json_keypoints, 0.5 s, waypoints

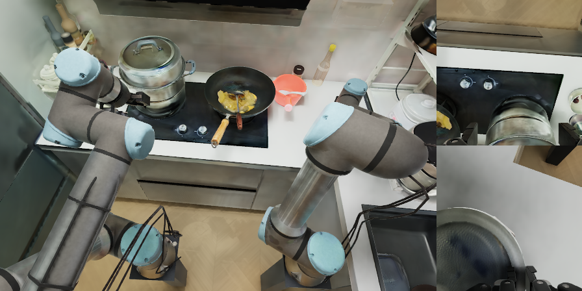R 539 -433 74, 0 0 -100, -29 96 0, 14. L 373 343 424, 47 1 -88, -2 100 -1, 87. Camera -162 49 1031, 55 1 -84, 4 -100 1
{"right": {"points": [539.6, -432.2, 194.0, 544.2, -449.0, 74.0, 534.4, -416.4, 73.9]}, "left": {"points": [316.1, 342.1, 529.8, 371.8, 396.5, 423.8, 374.1, 289.1, 424.5]}}

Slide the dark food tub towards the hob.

{"right": {"points": [506.0, -416.2, 193.5, 508.0, -425.5, 73.4, 503.5, -405.9, 73.5]}}
